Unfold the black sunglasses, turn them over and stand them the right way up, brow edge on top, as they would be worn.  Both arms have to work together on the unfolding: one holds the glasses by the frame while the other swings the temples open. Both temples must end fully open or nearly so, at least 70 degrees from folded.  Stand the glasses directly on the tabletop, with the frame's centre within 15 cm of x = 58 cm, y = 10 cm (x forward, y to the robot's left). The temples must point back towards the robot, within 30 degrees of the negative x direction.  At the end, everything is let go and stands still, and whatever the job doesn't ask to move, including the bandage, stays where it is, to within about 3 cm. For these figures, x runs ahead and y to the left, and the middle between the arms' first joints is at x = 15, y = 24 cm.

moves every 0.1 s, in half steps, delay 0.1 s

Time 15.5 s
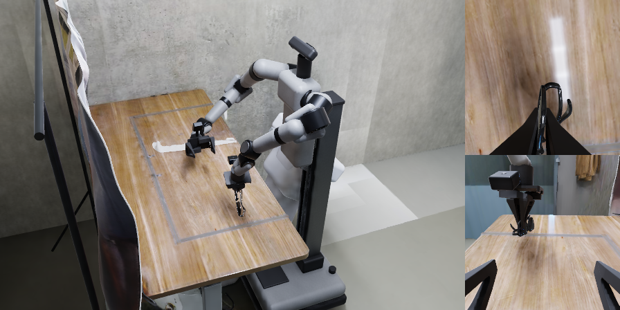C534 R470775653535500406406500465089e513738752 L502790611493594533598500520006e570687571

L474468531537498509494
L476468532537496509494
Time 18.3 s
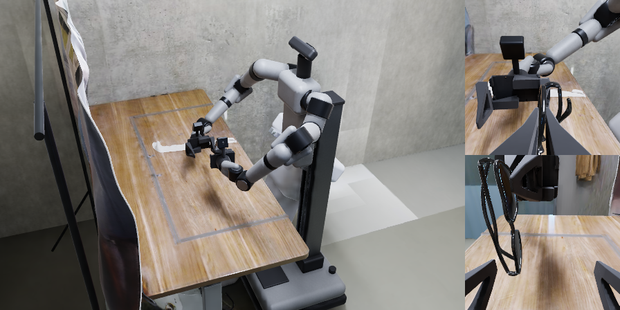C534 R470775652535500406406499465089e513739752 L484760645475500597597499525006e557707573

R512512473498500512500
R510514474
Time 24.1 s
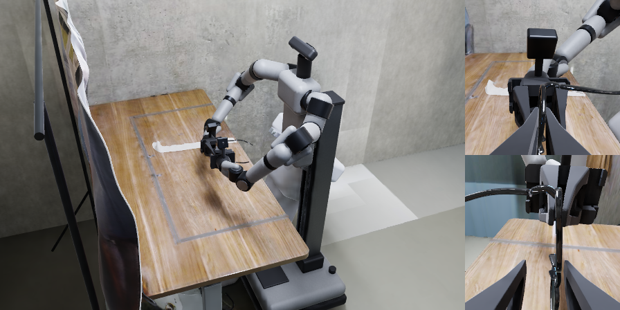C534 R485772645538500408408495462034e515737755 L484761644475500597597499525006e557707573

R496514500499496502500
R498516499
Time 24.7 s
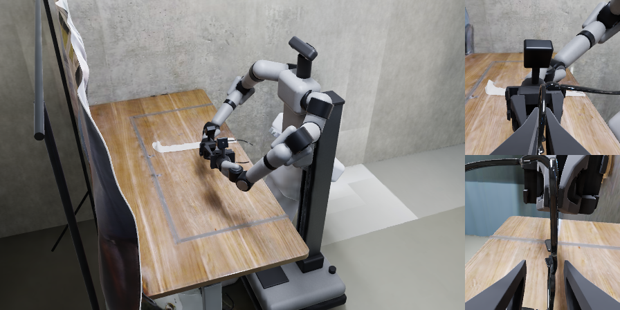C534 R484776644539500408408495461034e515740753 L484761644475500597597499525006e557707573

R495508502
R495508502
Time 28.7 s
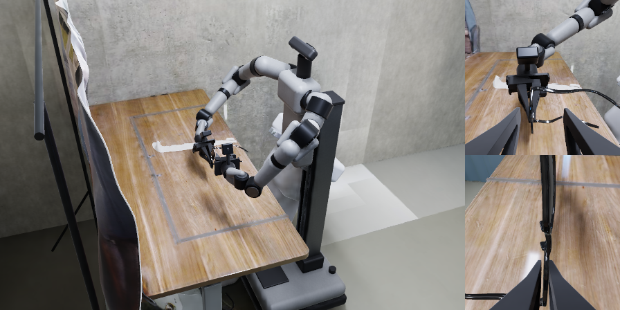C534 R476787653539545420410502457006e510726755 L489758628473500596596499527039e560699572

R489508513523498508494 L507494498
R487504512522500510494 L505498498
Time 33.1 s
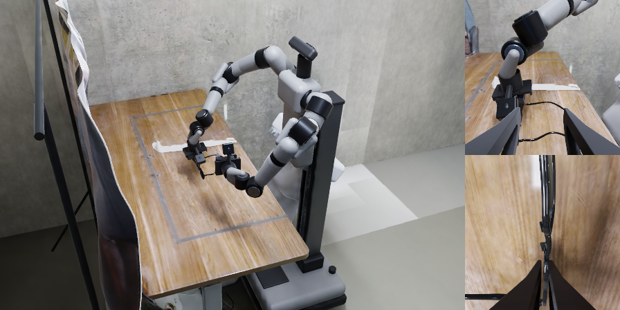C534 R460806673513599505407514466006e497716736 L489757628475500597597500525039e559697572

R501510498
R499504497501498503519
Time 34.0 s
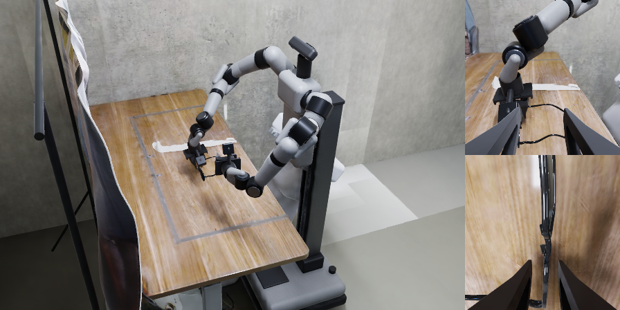C534 R460808673512599506407514465024e497717735 L489757628475500597597500525039e559697572

R496476499500500500526
R496468499499500502515
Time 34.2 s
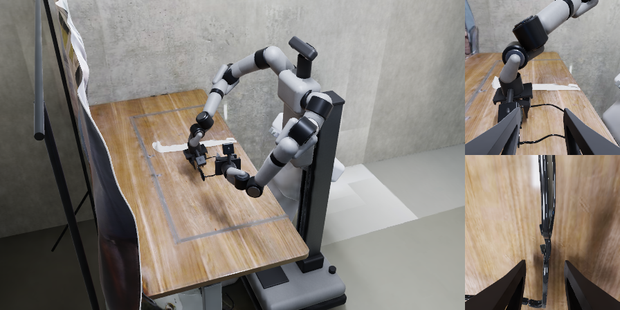C534 R460807673512599506407513465048e497717735 L489757628475500597597500525039e559697572

R499472497
R499474504
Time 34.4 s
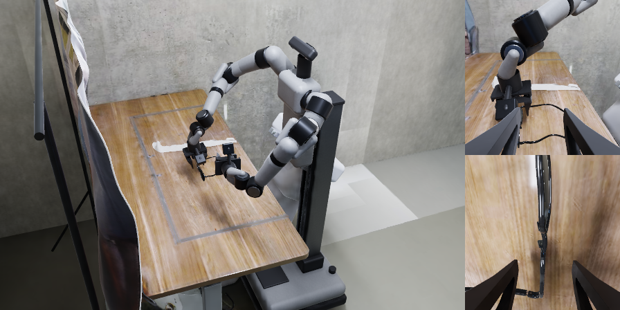C534 R459803672510599505407511464049e497715735 L489757628475500597597500525039e559697572

R499472504
R497466501
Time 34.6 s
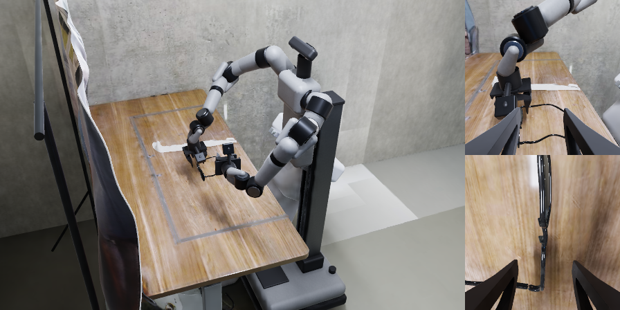C534 R459802672511599505407512465049e497714736 L489757628475500597597500525039e559697572

R497466501
R497466501
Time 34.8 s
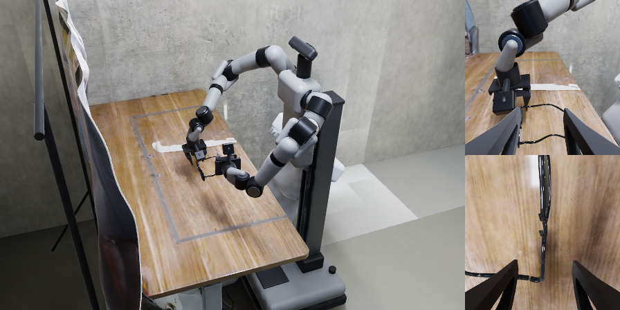C534 R459799672511599505407512464049e497712736 L489757628475500597597500525039e559697572

R497466503
R499470502
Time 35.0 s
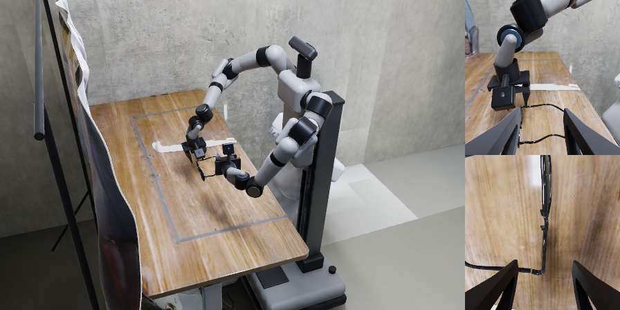C534 R459796672511599505407512464049e497711736 L489757628475500597597500525039e559697572

R497470501
R497468501
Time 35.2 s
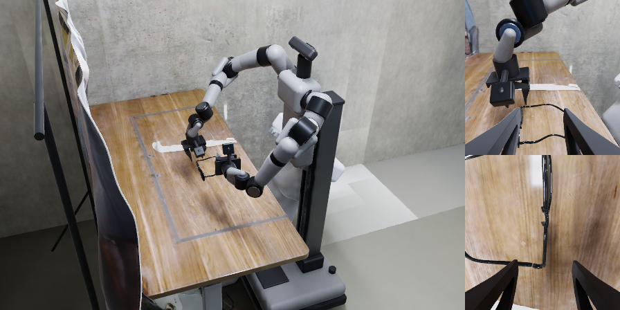C534 R459794672511599506407513464049e497709737 L489757628475500597597500525039e559697572

R496464500
R496470500
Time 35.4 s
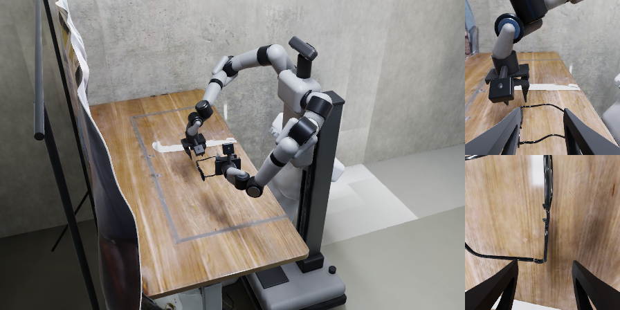C534 R458791672512599506407513464049e497708737 L489757628475500597597500525039e559697572

R497482501
R499492502
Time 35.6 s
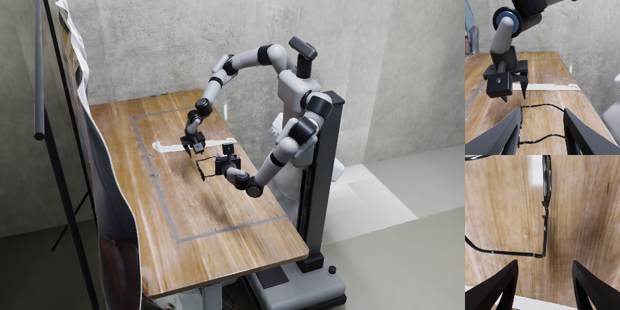C534 R458789672511599506407512464049e497707737 L489757628475500597597500525039e559697572

R502496501
R502496501
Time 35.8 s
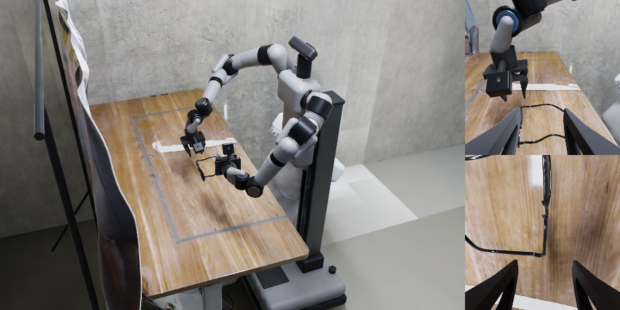C534 R458789672511599506407513464049e497707737 L489757628475500597597500525039e559697572

R502496501
R502496501
R500496500
hold
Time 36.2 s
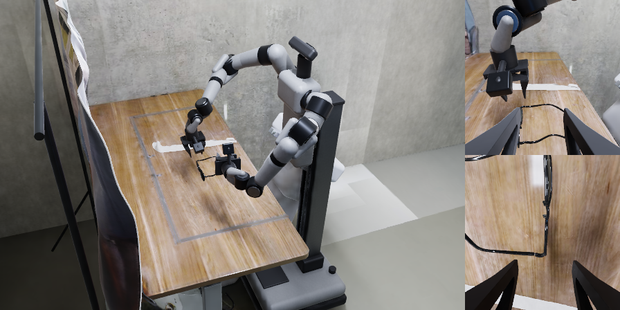C534 R458789672511599506407513465049e497707737 L489757628475500597597500525039e559697572

hold
hold
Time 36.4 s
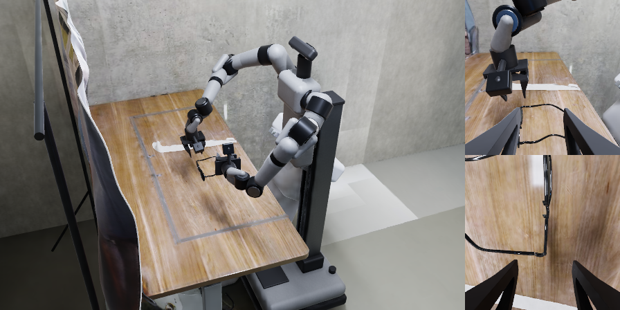C534 R458789672512599506407513465049e497706737 L489757628475500597597500525039e559697572

hold
hold
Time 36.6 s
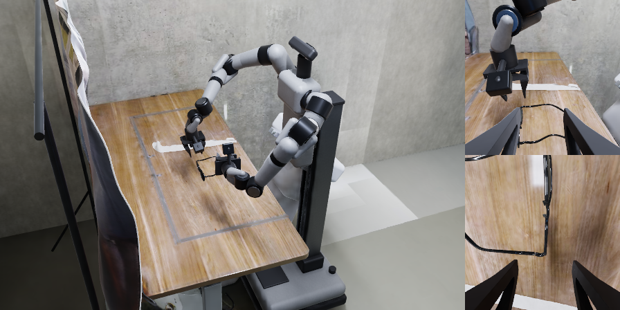C534 R458789672512599505407513465049e497706737 L489757628475500597597500525039e559697572

hold
hold
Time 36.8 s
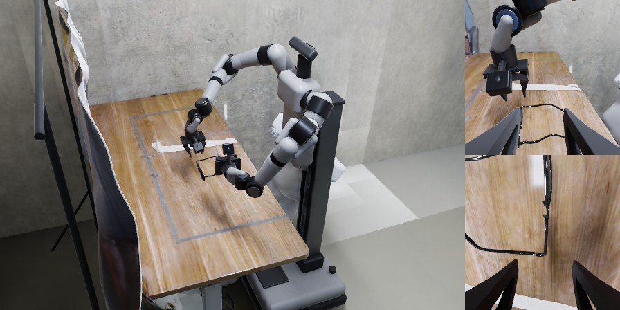C534 R458789672512599505407513465049e497706737 L489757628475500597597500525039e559697572

hold
hold
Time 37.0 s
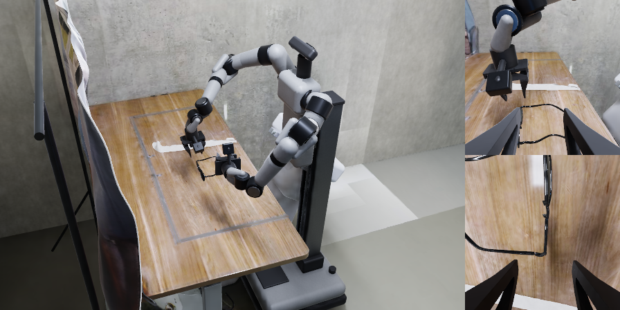C534 R458789672512599505407513465049e497706737 L489757628475500597597500525039e559697572

hold
hold
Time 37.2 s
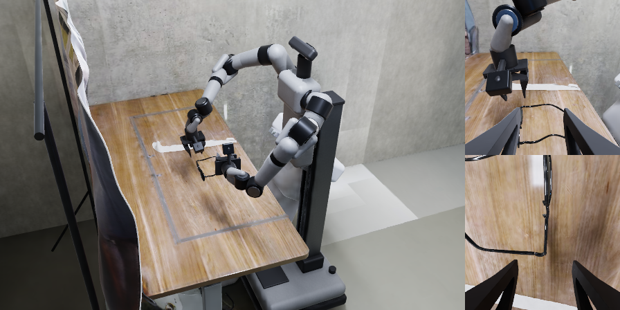C534 R458789672512599505407513465049e497706737 L489757628475500597597500525039e559697572

hold
hold
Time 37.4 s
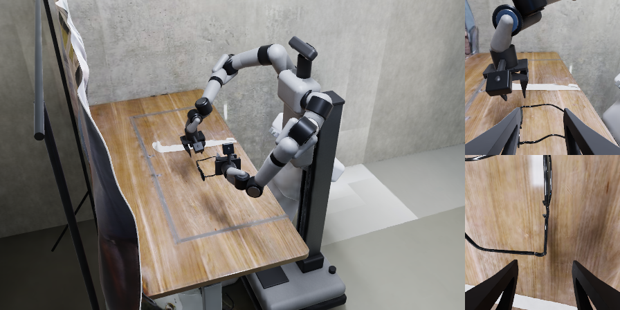C534 R458789672512599505407513465049e497706737 L489757628475500597597500525039e559697572

done
